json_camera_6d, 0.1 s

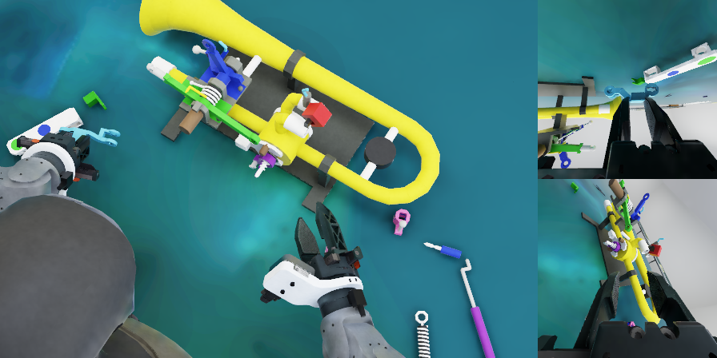R 53 50 876, -25 -84 48, 54 -53 -66, 36. L -264 -52 958, 11 -41 91, -98 -20 3, 18. Camera 949, 0 -36 -93
{"right": {"position": [0.053, 0.050, 0.876], "rotation": [-0.807, -0.094, -0.583, 0.536, -0.532, -0.656], "gripper": 0.036}, "left": {"position": [-0.264, -0.052, 0.958], "rotation": [-0.166, 0.892, 0.420, -0.980, -0.197, 0.032], "gripper": 0.018}}

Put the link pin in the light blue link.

{"right": {"position": [0.053, 0.050, 0.876], "rotation": [-0.806, -0.095, -0.584, 0.537, -0.532, -0.655], "gripper": 0.037}, "left": {"position": [-0.239, -0.047, 0.948], "rotation": [-0.134, 0.909, 0.395, -0.969, -0.204, 0.141], "gripper": 0.000}}
